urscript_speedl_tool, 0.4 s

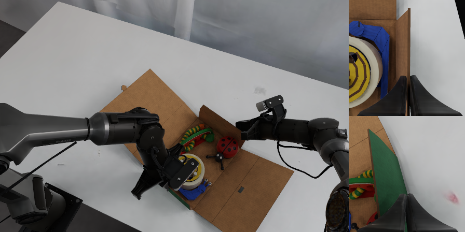R 192 651 339, -64 64 44, 76 42 50, 0. L -22 645 164, 16 95 -25, -65 -9 -75, 3. Camera 732, 0 87 49, 100 0 0

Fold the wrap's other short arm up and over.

speedl(in_tool([0.002, 0.002, 0.000, 0.00, 0.00, 0.00]), a=5) # right
rq_move(255) # right
speedl(in_tool([0.001, 0.000, 0.000, 0.00, 0.00, 0.00]), a=5) # left
rq_move(255) # left
